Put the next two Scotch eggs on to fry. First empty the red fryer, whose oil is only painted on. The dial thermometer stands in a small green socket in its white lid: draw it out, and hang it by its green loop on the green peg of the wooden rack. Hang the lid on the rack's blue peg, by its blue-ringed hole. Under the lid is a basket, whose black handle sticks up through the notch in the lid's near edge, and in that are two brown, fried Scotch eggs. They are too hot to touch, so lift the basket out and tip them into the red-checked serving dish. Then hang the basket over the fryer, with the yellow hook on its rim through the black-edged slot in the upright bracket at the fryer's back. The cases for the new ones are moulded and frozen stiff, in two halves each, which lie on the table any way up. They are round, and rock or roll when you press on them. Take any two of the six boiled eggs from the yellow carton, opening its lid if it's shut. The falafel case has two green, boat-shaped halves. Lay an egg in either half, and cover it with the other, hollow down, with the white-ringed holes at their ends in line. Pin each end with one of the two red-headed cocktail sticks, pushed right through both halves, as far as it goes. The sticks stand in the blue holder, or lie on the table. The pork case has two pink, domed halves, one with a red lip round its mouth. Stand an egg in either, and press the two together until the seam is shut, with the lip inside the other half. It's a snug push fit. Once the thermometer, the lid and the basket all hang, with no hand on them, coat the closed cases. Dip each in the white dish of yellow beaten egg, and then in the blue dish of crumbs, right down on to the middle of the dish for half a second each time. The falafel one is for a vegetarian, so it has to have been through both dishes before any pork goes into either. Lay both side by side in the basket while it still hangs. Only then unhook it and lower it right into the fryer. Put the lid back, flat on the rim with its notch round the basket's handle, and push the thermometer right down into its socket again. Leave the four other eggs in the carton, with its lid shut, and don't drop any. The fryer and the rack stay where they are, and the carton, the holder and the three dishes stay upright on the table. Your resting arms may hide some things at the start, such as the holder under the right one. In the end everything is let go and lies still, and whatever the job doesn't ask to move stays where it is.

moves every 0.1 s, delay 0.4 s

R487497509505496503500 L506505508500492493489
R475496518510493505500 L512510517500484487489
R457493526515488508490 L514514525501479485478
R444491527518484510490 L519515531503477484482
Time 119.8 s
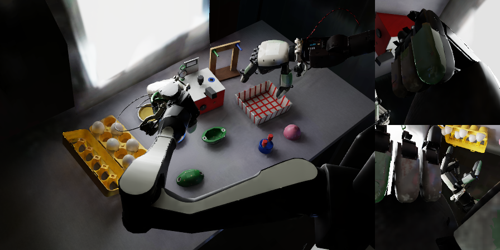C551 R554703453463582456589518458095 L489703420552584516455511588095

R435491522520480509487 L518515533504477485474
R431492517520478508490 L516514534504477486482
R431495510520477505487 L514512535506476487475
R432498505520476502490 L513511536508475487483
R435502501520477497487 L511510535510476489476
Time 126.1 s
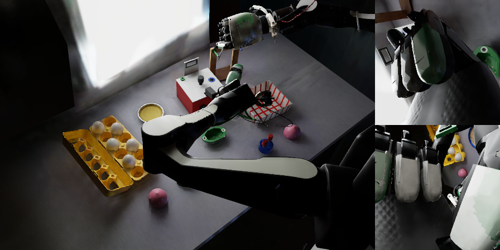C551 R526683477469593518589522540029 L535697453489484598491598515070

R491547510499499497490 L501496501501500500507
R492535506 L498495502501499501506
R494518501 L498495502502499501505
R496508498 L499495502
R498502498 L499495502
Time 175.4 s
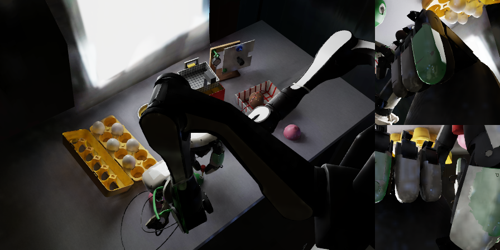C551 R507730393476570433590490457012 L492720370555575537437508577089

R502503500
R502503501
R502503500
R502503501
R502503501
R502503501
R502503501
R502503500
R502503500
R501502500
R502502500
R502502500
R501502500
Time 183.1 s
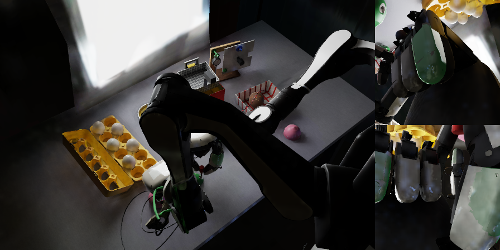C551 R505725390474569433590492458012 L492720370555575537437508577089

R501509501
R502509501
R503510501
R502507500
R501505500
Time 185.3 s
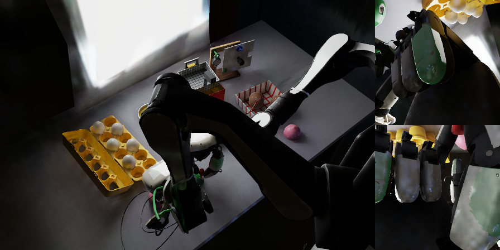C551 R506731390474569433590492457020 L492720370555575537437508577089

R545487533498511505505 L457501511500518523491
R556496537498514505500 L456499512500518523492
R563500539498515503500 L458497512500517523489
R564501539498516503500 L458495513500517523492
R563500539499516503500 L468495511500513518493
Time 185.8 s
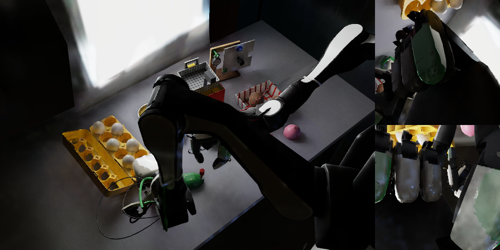C551 R514721397466566433587495452029 L476720373535591523461492592086

R563501538499515503500 L475496508500509514500
R561501537499514502500 L488498504500505507500
R560502537499514501500 L496500502
R555502535500513502500
R550502533502512501500
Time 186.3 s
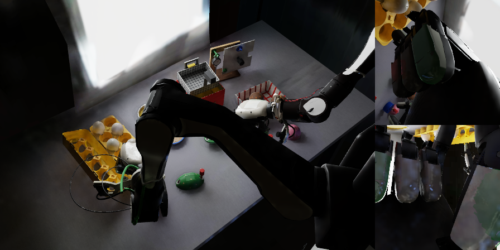C551 R540721411444555438574499432029 L458718378507598516489485598074

R539501524502509500500
R528500517501506500500
R514499509
R505498505
R500497502
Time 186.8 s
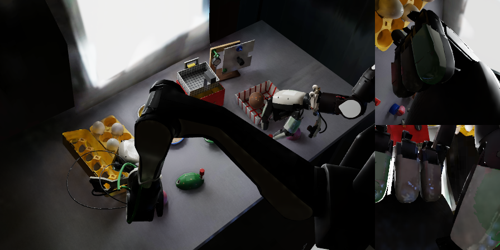C551 R563722424430550449559499419029 L457718378505599516491485598074

R498497501
R498497500
R498497500
R498498500
R498498500
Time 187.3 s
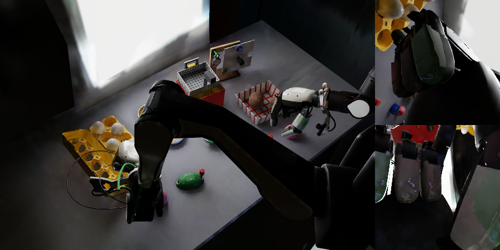C551 R567722426429551450557499418029 L457718379505599516491484598074

R499498500
R499497500
R498497500
R498497500
R498497500
R498498500
R498497500
R498497500
R498498500
R498498500
R499498500
R499497500
R498497500
R498497500
R498497500
R498498500
R498497500
R491506495
R483515490500500502500
R478517485499500503500
R479517482498499503500
R485509487498499503469
R492502493499500502469
R496499498500500502481
R497498500500500502492
R497498501500500501492
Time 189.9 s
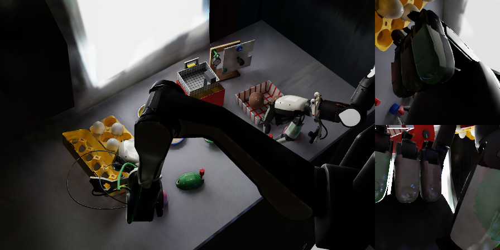C551 R561729422429550450557500418021 L457718379505599516491484598074

R498498501500500501492
R498487500
R499478500
R498473501
R498473501
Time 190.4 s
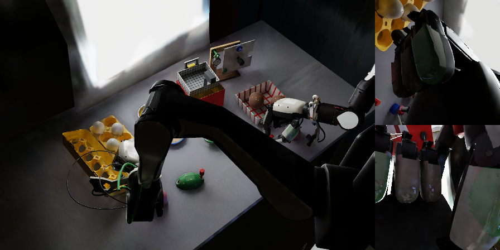C551 R560729421429549450557500418012 L457718379505599516491484598074

R498482501
R499491501
R499496501
R498497499
R498497499
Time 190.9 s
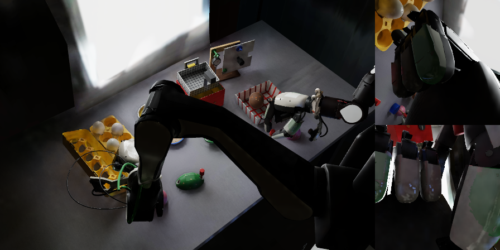C551 R560721422428549451557501418012 L457718379505599516491484598074

R498496499
R498496499
R498497499
R498497499
R498497499
R498497499
R498497499
R498497499
R499497499
R499498500
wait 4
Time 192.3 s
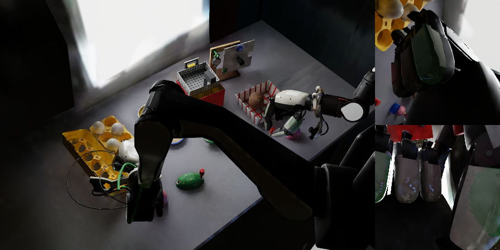C551 R560720422428549451557501418012 L457718379505599516491484598074

R487493495500499499493
R474488490500497499493
R452492486498496502493
R438502486497497503493
R429509478496496503493
R426509473496495503493
R427503464496494503493
R429499460497493503493
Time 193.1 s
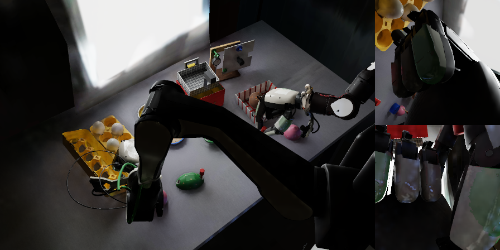C551 R547720420431552450558500419012 L457718379505599516491484598074

R432492455497491502493
R435488453498491501493
R438484451499491502493
R440482448499490502493
R445493451499490501493
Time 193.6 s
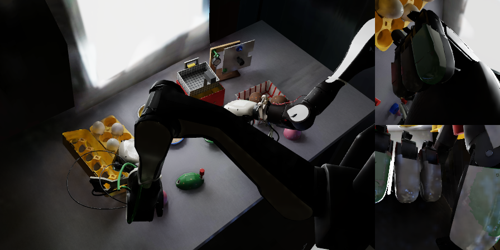C551 R518722409435551444564497423012 L457718379505599516491484598074

R449503457499490501493
R466516471499494500493
R483526483499497499493
R495520491
R500512497
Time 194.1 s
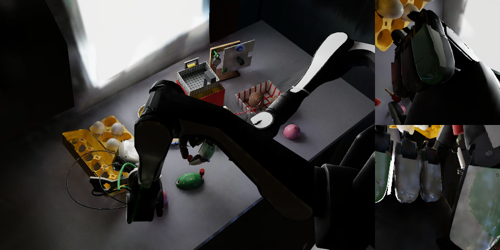C551 R492718391443551435574498433012 L457718379505599516491484598074

R500504498
hold
hold
hold
hold
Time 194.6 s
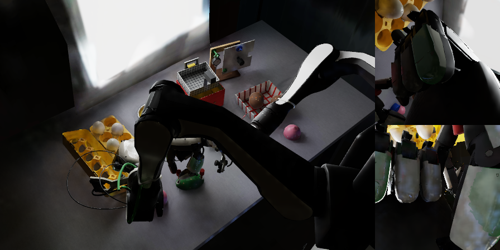C551 R488725387446552433576496435012 L457718379505599516491484598074

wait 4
R500501501494500500493
R500501501489500500493
R501502503493499500493
R501502507
R501502506
R501501502
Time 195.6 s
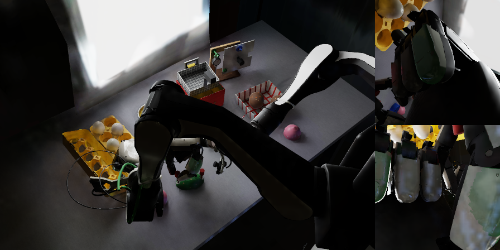C551 R487724384446545429577491437012 L457718379505599516491484598074

R501501502
R501501502
R501501502
R501501502
R501501502
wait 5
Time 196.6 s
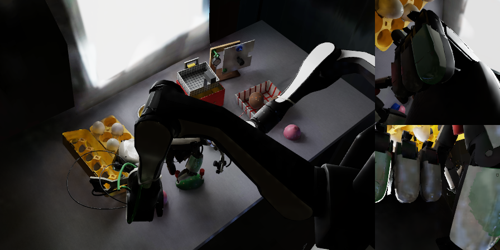C551 R488725386446544428577490436012 L457718379505599516491484598074

R500502499499501500493
R501505499498501499493
R501508499
R500508500
R501508500
R501507498
R502508498
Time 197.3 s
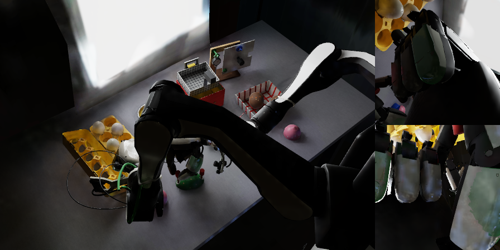C551 R488726387445544428576489436012 L457718379505599516491484598074

R503510498
R502508498
R501504498
R501502497
R501502497
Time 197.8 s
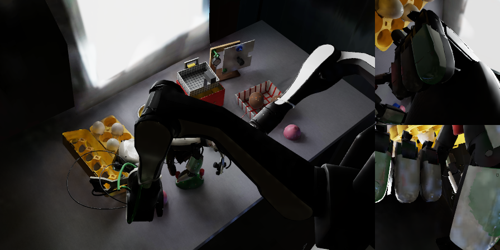C551 R488729387445543428576489435012 L457718379505599516491484598073

R501502497
R501502497
R501502497
R501502497
R501502498
R501502498
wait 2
R500501499500500499529
R500501499500500499529
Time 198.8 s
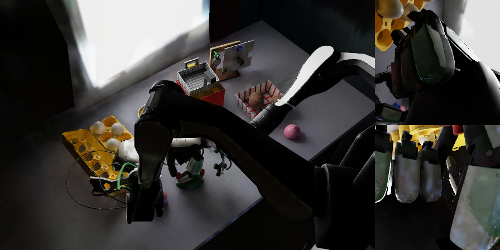C551 R488730387445543428576489435012 L457718379505599516491484598073

R500501499500500499519
R499498500500500500513
R498497501500500501509
R498497501500500501507
R498497502501500501505
R498497502501500501505
R498497502500501501505
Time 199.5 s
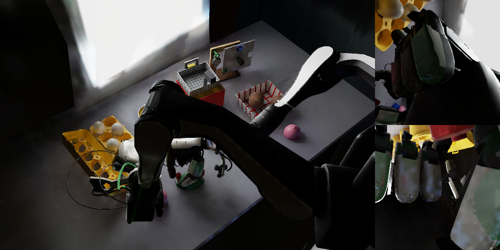C551 R489731386446544428575487436028 L457718379505599516491484598073

R504487510500500501505 L512501503499499499500
R510476518 L523503506497498498500
R521473530502502496510 L542507510496497495500
R529474540504503493510 L553510512495497493500
R538478545504505489519 L560511514495497491500
R545482549505506486517 L561511514495497492500
R547483551506506485523 L557510513495497492500
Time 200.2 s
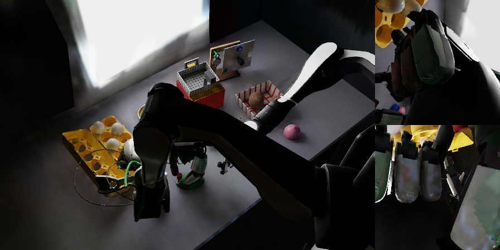C551 R493727390449546427576485437031 L464720381505599513489488599073

R547483551506506485519 L557511512496498491500
R546483551506507485524 L546508509497499492500
R546483550506508484520 L536506507498499493500
R546484550506508484524 L521504504499500496500
R546485551506508485519 L511502502
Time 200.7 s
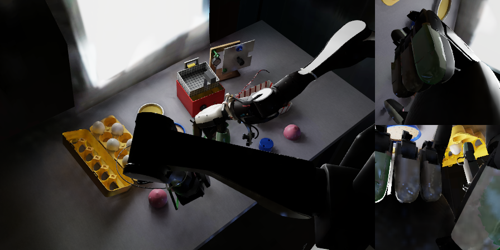C551 R516722408461564434566469432051 L486724387511599505482497598073

R543487547505507486522 L504500500
R541488543505507486517
R531490533504506490516
R522492526503506493512
R512495515502504497509
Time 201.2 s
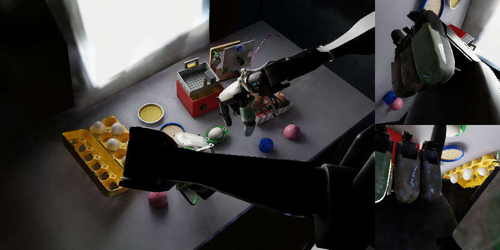C551 R539717428479578442550458425076 L496726388517599503482500598073

R504497508501502500507
R500497504500501501505
R500497503500501500505
R499498503
R499498503
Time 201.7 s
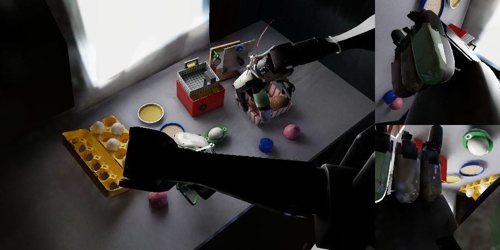C551 R549715437485583446541455421088 L496726388517598503482500598073

R499498502
R499498502
R499498502
R499498502
R499498502
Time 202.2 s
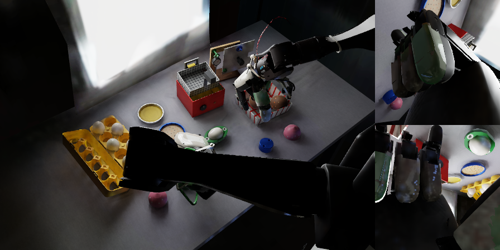C551 R549715437485582445540455420089 L496726388517598503482500598073

R499498502
R500498501
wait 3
L499509501
L498517502500499501500
L499523501
L501526500
L502523500
L502519500
L502511500500500499460
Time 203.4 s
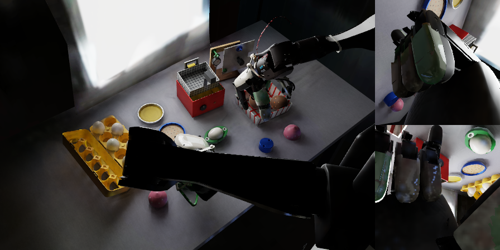C551 R549714437485582445540455420089 L496730389517599503481500598073

L501505500500500500460
L499501500500500500460
L499501500500500500460
L498501500500500501460
L499501500500500500460
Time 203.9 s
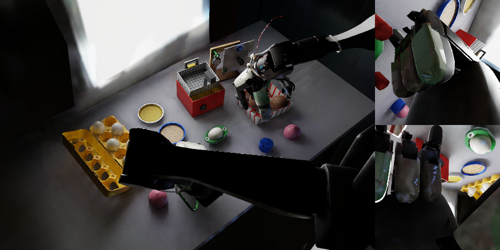C551 R549714437485582445540455420089 L497737389517598503481500598048

L499490499
L498479499
L498475499
L496476500
L496486500
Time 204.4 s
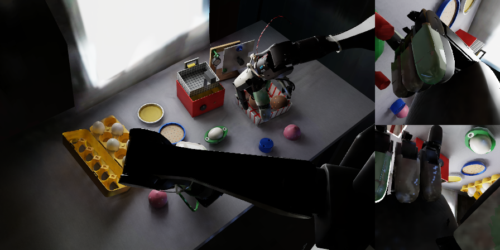C551 R549714437485582446540455420089 L497737389518598503481501598048

L498494500
L498499499
hold
hold
L506498511500497501490
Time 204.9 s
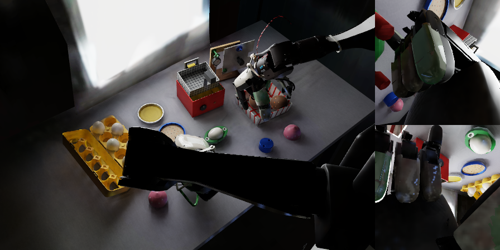C551 R549714437485582446540455420089 L496729389518598503481500598048

L513496522500494500490
L522493536501490498490
L528493542501489497490
L532492548502488497490
L532492550503488498490
L533492551503488497490
